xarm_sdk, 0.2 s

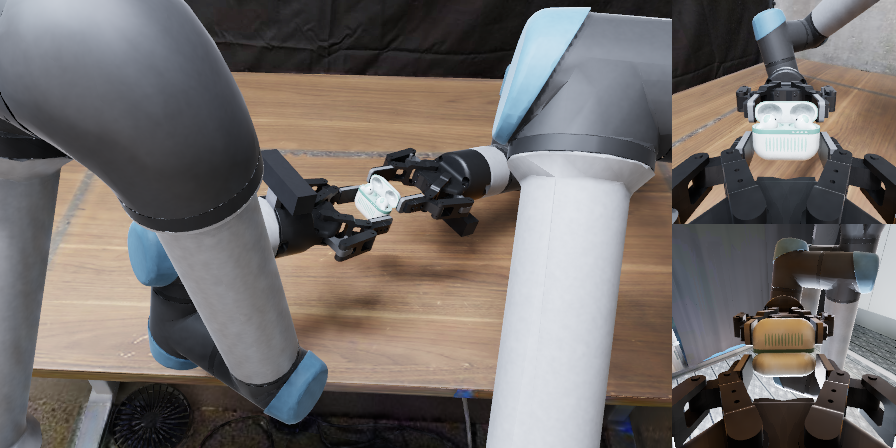R 484 -23 179, -55 78 29, -82 -57 1, 55. L 461 10 165, 54 -78 -31, -82 -57 0, 57. Camera -100 30 723, 69 2 -72, 4 -100 0
right.set_servo_cartesian([484.0, -23.3, 179.0, 1.1, 73.0, 126.0])
right.set_gripper_position(554)
left.set_servo_cartesian([460.8, 9.8, 164.5, 179.9, -71.9, -55.1])
left.set_gripper_position(568)

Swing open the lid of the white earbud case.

right.set_servo_cartesian([486.0, -24.3, 178.3, 0.7, 73.3, 125.3])
right.set_gripper_position(162)
left.set_gripper_position(173)
